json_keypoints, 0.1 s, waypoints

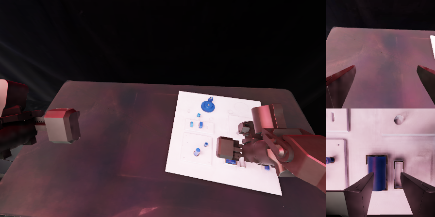R 331 -256 66, 28 -5 -96, -16 -99 0, 38. L 348 246 273, 75 -2 -66, -1 -100 1, 86. Camera 185 -16 545, 56 4 -83, 3 -100 -3
{"right": {"points": [297.6, -249.9, 181.1, 335.5, -227.1, 65.9, 326.2, -284.0, 66.0]}, "left": {"points": [257.8, 248.0, 352.2, 347.3, 193.1, 273.6, 348.5, 299.1, 272.4]}}

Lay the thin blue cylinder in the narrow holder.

{"right": {"points": [297.3, -249.7, 180.6, 335.8, -225.6, 65.6, 326.0, -284.0, 65.4]}, "left": {"points": [257.7, 248.1, 352.5, 347.5, 193.3, 274.1, 348.5, 299.3, 272.8]}}
